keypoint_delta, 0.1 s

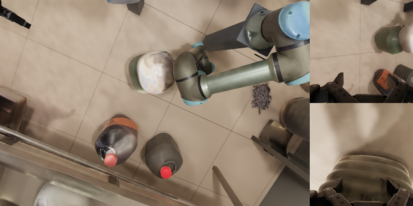R 159 1413 -72, -57 82 11, 14 22 -97, 87. L -523 894 150, 29 89 -34, 83 -42 -38, 87. Camera 1531, 4 97 -22, 100 -5 0

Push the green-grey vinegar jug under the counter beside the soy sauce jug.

R494496501494498502495498493 L500500500504498498496502502
